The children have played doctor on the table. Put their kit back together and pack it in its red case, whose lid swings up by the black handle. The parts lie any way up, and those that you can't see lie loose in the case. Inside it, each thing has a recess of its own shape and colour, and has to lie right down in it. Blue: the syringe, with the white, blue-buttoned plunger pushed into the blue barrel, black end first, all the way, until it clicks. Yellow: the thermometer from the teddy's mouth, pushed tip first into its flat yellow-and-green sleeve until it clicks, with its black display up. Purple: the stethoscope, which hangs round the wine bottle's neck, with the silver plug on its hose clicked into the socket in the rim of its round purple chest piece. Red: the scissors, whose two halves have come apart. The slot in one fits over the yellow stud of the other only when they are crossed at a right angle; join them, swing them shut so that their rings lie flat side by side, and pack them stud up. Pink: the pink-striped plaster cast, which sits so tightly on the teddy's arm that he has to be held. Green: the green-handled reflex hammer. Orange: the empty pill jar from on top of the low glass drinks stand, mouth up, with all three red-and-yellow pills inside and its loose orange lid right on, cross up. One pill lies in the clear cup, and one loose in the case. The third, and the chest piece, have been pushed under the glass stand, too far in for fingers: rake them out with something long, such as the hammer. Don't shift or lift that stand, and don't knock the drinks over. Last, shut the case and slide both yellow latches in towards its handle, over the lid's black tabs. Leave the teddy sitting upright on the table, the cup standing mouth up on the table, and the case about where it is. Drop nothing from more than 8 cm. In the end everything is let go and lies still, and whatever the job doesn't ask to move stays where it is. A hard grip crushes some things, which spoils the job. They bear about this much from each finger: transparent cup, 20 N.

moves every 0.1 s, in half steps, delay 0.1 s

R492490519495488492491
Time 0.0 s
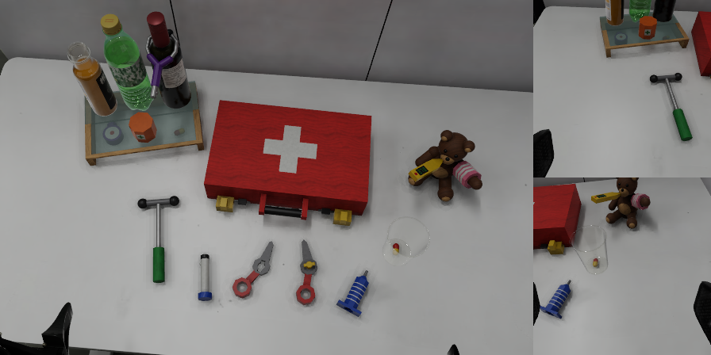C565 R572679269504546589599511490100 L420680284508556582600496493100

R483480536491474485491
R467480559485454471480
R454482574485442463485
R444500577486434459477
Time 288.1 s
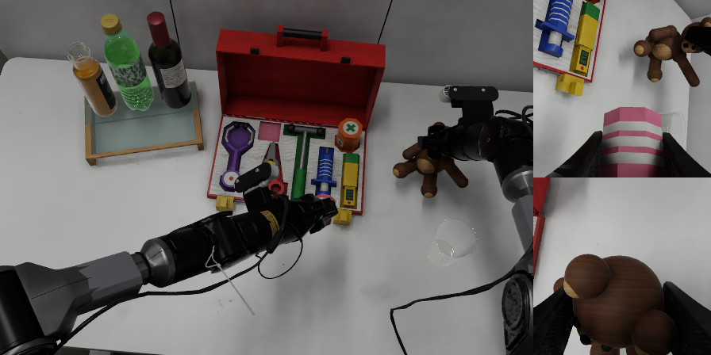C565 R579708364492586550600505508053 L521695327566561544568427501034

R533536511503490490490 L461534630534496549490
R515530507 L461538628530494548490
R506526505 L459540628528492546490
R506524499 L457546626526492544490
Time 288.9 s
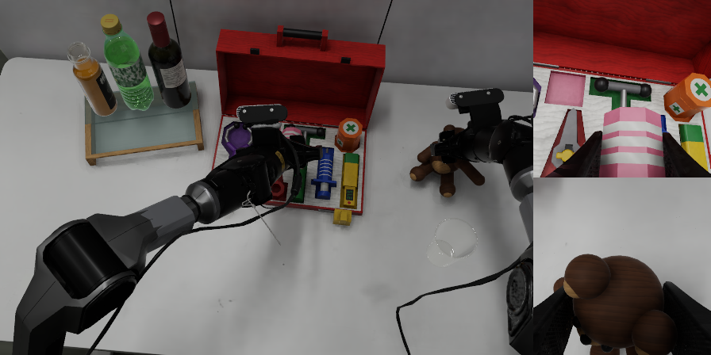C565 R584712366494586551599498515053 L509710366530569566595472487034

R504514498 L451572607520494540490
R504512498 L457574588515494533490
R502508498 L462574572512494527490
R502504498 L476558544507496515490
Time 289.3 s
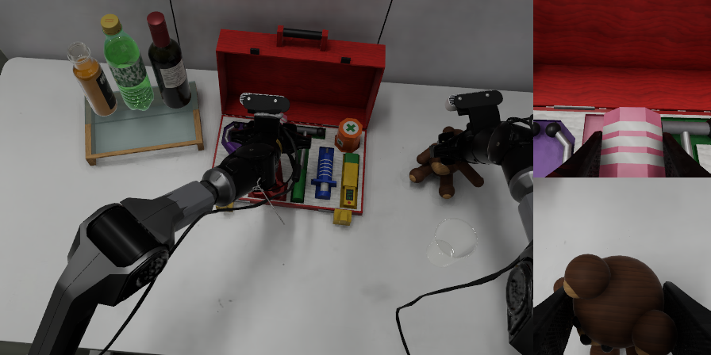C565 R584714366494586551599498515053 L503723381515568572599493486034

L488542525505498506490
L495522514
L499508512
L499502512
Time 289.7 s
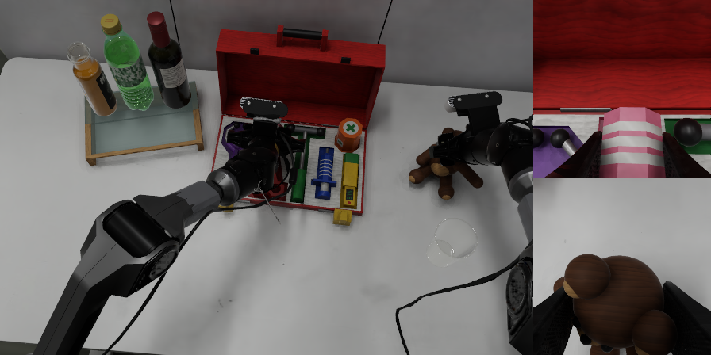C565 R584714365494586551599498515053 L501731384511567573599500486034

L499500510
L499500510
L499498510
L499498510
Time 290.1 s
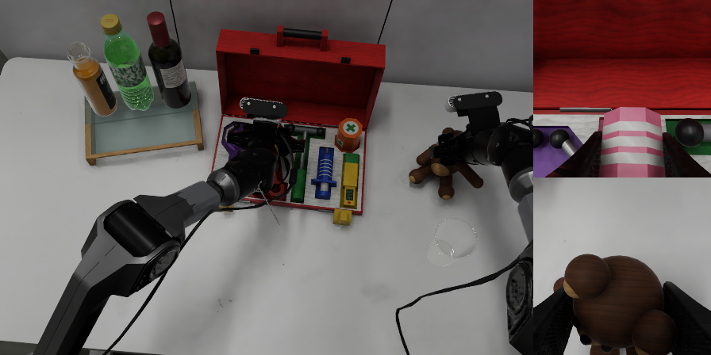C565 R584714365494586551599498515053 L501731384511567573599499486034

L499498508
L499498506
hold
hold
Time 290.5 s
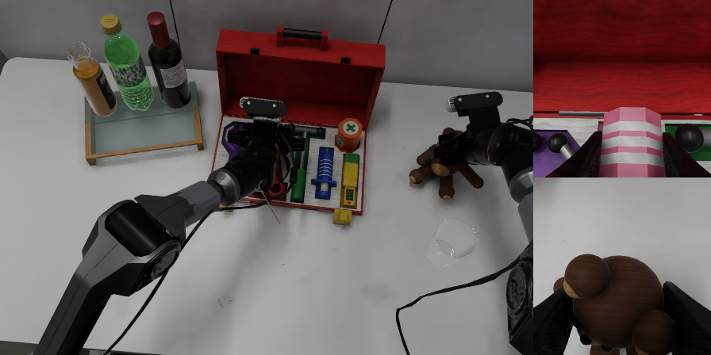C565 R585714365494586551599498515053 L501731384511567574599499487034

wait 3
L496502502500498502490
L492506503
L492504503
L494504503
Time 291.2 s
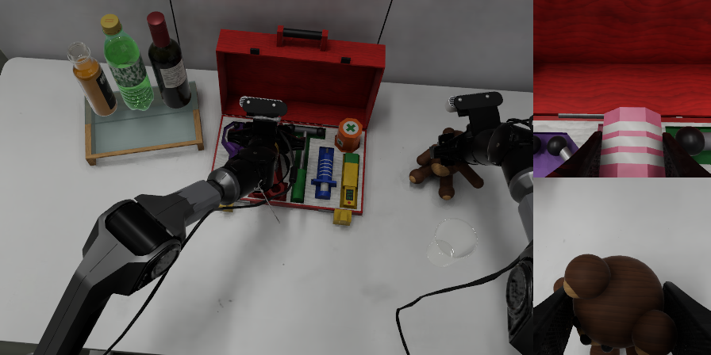C565 R585714365494586551599498515053 L501731385511566574599499487034

R500504502 L494502501
R500510500 L496502500
R500516500 L498506500
R500520500 L500510500
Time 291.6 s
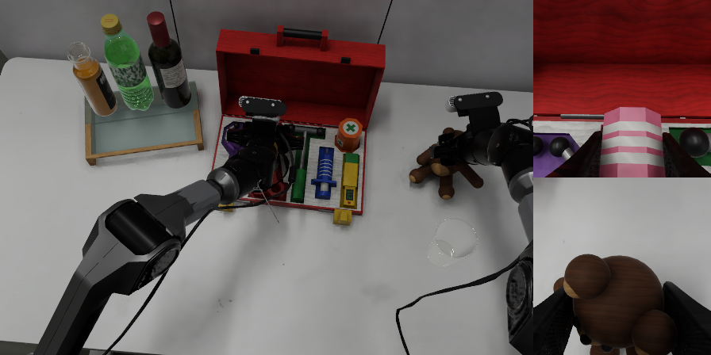C565 R585715365494586551599498515053 L500732385511566574599499487034

R500516500 L500508500
R500512500 L500504500
R500508500
R500506500
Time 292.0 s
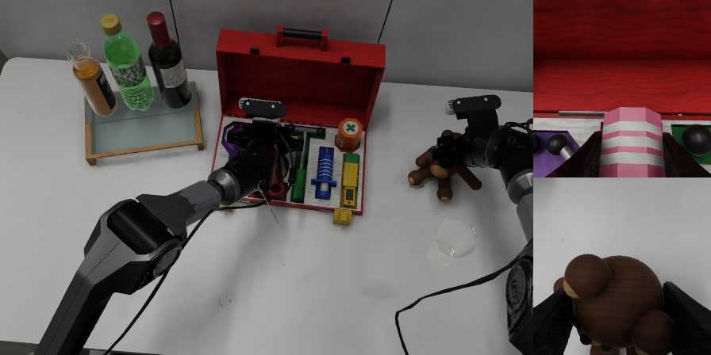C565 R585716365494586551599498514053 L500733385510567574599499487034

R500506500498498500516 L500498500500500498514
R500506500498498500516 L500500500500500498509
R500504500498498500514 L500500500500500500507
hold
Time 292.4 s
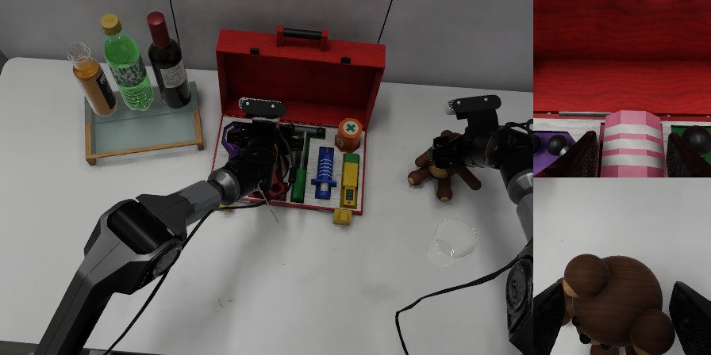C565 R585716366494586551599498515067 L500733385510566574599499487043

R500504498
R500506498
R500506496
R498506496
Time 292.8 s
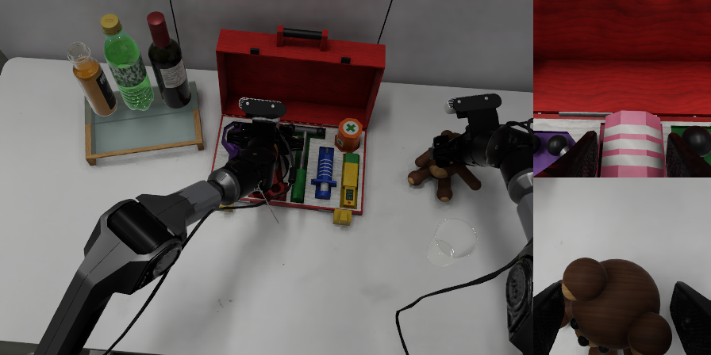C565 R585716366494585552599498515068 L500733385510566574599499487043

R498504496
hold
hold
hold
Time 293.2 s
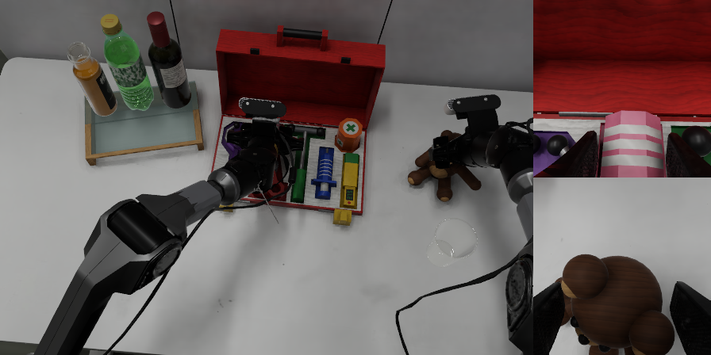C565 R585717366494586551599498515068 L500733385510566574599499487043

hold
R500494500 L498492500
R500486500 L498484498
R500478500 L498478498
R500472500 L498472500
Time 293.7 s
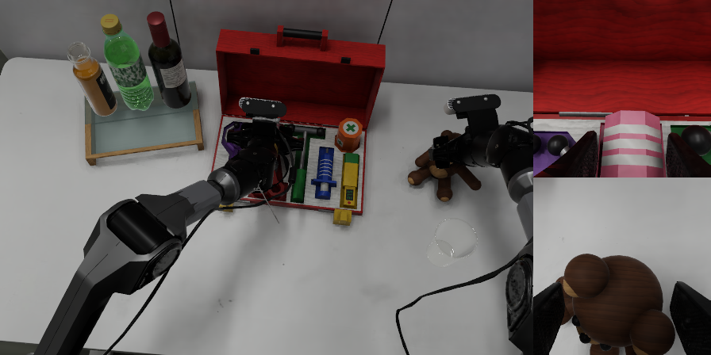C565 R584716365493586550599499516068 L500732385511567574599499487043

R500458500 L498460498
R498442500 L496450498
R485442493509490487495 L479444488498496502500
R471450486512478475495 L460444479496496502500
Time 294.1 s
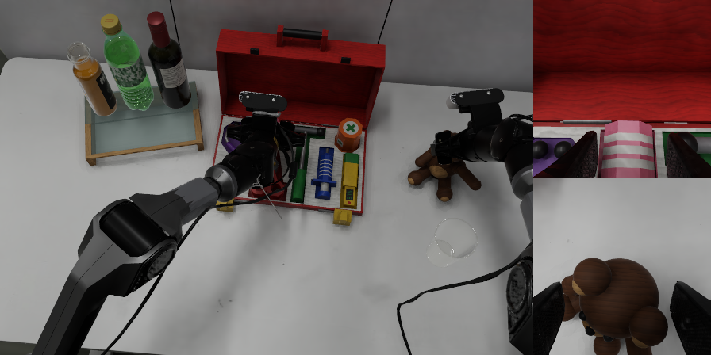C565 R584712365493586550599499516067 L501726385512567574599498486043

R453450486521464462488 L432442460492496505500
R437446491526452454490 L411444447491496507500
R426432506532444449486 L400444436489496509500
R422420521536442449490 L400446432491496507500
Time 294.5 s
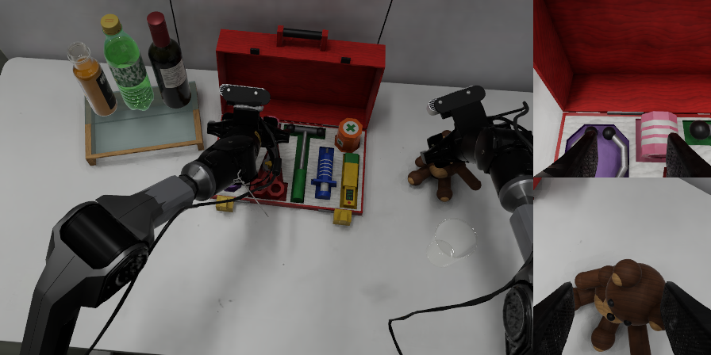C565 R577704363499582557592479533053 L491716379509569572599500487043

R415414536540444450486 L399452428491498507500
R411412544540446454491 L399458424491496507500
R406414552541448458488 L397464421489496507500
R403414557539450461492 L399468418489496507500
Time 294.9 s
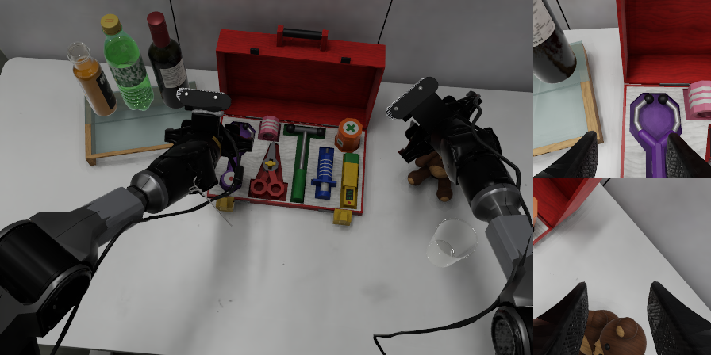C565 R564693369499570571569449552036 L474706368505573569599503489043

R395418563539452462491 L396474417489494507500
R391430564537454465494 L396476415489494507500
R385448564535456467500 L396480415489494507500
R381458563533458469500 L396482413489494507500
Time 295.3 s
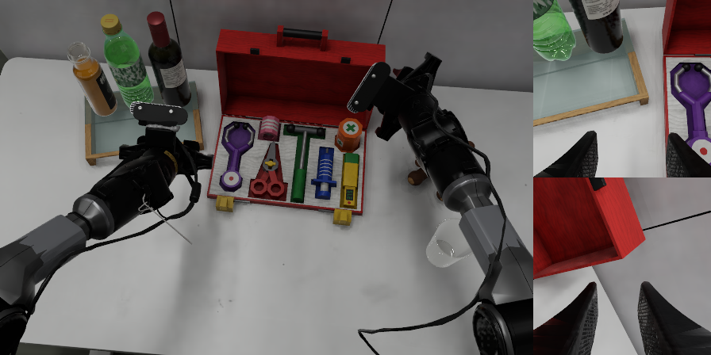C565 R548681379491556582542427554025 L458699355503576565599505490043

R377470559532458473500 L396482413488492505500
R372480555530460475500 L398480412488492505500
R385490544526464478500 L402470412488494503500
R399498535523470482500 L408462414488496499500
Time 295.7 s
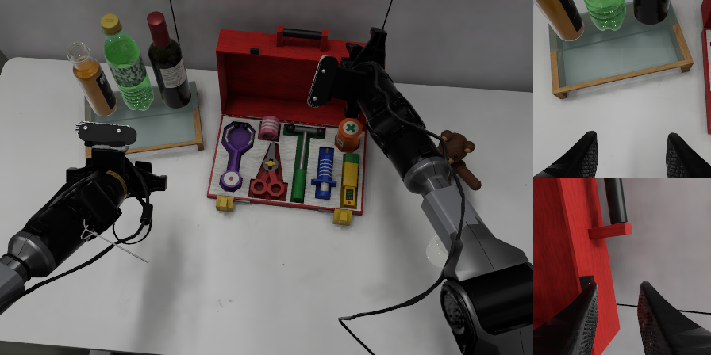C565 R530679389481545587519415549025 L441693342498578562600507494043

R422500525517476486500 L424456406490502495500
R439500517513482491500 L437458397489506493500
R460494507510488495500 L461478397491512493500
R474492502506492499500 L477496402493514493500
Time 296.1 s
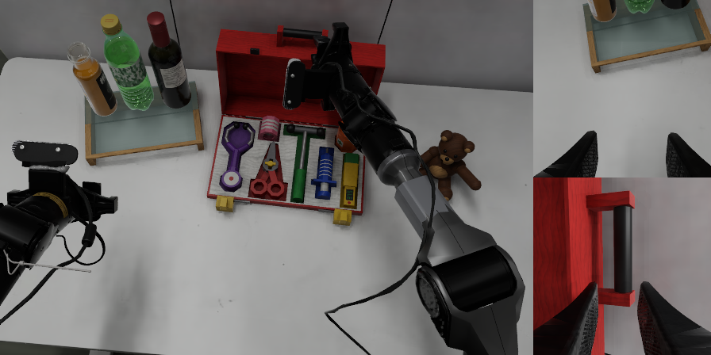C565 R519681394474541587506410544025 L428684328501580560600503494043

R484488499504494502500 L493512422495512494500
R486488499504496502500 L499518440495508494500
R488488499 L501518464496504496500
R488488499 L500514480
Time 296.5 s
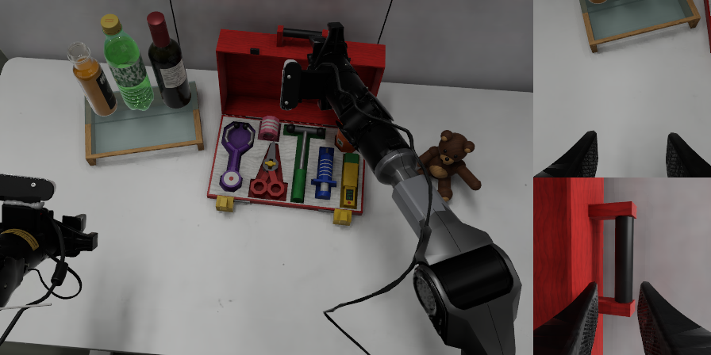C565 R518681394473540587505410543025 L426683316507580559599500488043

R490492499 L501512490
R492494499 L501510492
R496496498 L501510492
L501510492
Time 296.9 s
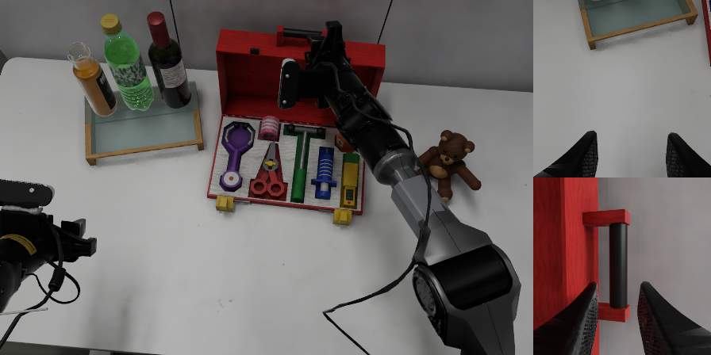C565 R517680394471539588506409542025 L426684315508580559599500487043

L501510494
L502506498
hold
hold
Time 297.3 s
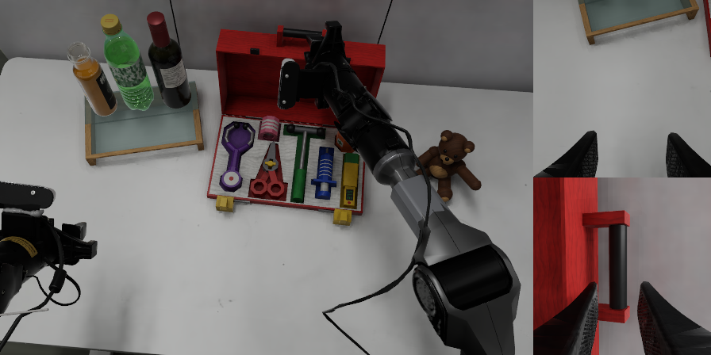C565 R517680394471539588506409542025 L426685314508581558599499487043

hold
R493504515
R488508529
R487512531
R490522527
R494522523
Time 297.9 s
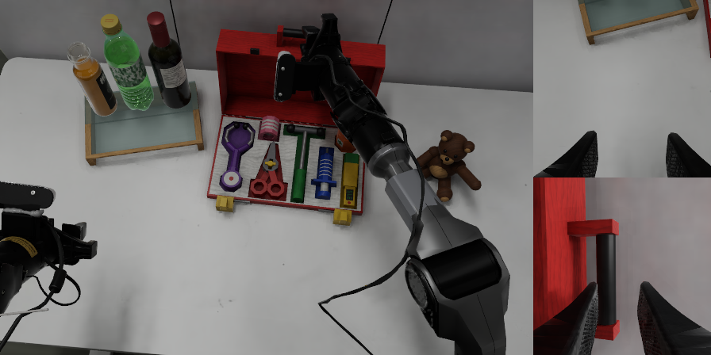C565 R515679398471537588506409540025 L426685314508581558599499487043

R496520520
R498518518
R499516516
R502516518
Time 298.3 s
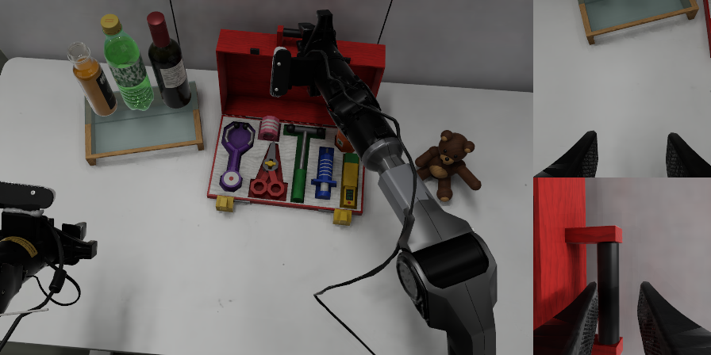C565 R513681401471537588506409541025 L426685314508581558599499487043

R503514512
R503512512
R505510514
R505510512
